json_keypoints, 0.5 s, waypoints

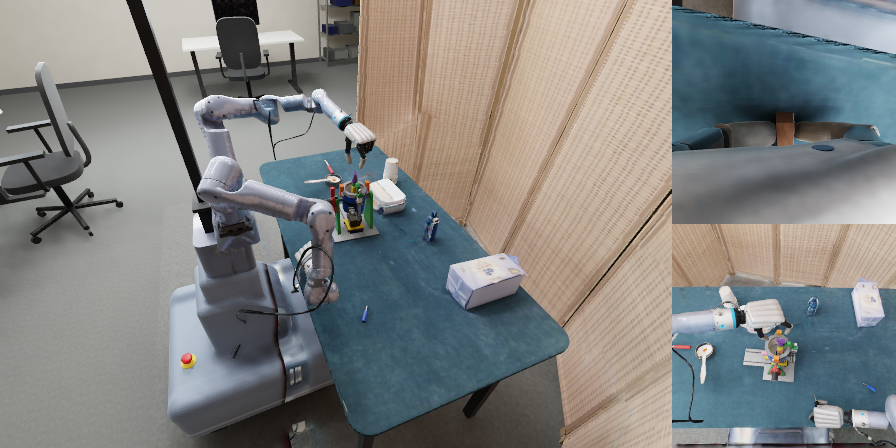R 227 -167 6, 17 4 -99, -23 97 0, 12, tips -6 111 103, -24 127 132, -28 82 82, -48 88 81, -64 89 70. L 448 17 299, -18 -23 -96, 29 -94 17, 54, tips -16 98 117, -2 144 137, 8 89 66, 27 85 67, 45 85 61. Camera 66 -923 873, 24 73 -65, 95 -32 -1
{"right": {"points": [206.3, -171.1, 124.0, 230.2, -182.4, 5.8, 222.9, -151.1, 5.7], "thumb": [-5.9, 111.3, 103.1], "index": [-23.9, 127.0, 131.7], "middle": [-28.0, 81.9, 82.0], "ring": [-47.9, 87.6, 81.0], "little": [-64.2, 89.4, 69.9]}, "left": {"points": [469.8, 44.9, 413.8, 458.4, -17.7, 305.5, 437.0, 52.3, 292.8], "thumb": [-15.8, 98.1, 117.2], "index": [-2.3, 143.6, 136.6], "middle": [8.2, 88.7, 66.4], "ring": [27.2, 85.5, 67.2], "little": [45.0, 84.7, 60.8]}}

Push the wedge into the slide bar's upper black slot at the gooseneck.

{"right": {"points": [211.2, -165.2, 159.4, 233.6, -170.7, 41.2, 229.3, -151.1, 41.2], "thumb": [-6.1, 111.1, 103.8], "index": [-23.9, 127.1, 131.7]}, "left": {"points": [470.9, 92.7, 396.6, 474.3, 38.5, 283.5, 442.6, 104.4, 274.9], "thumb": [-15.9, 99.0, 116.4], "index": [-2.3, 143.3, 136.6], "ring": [27.2, 85.4, 67.3]}}
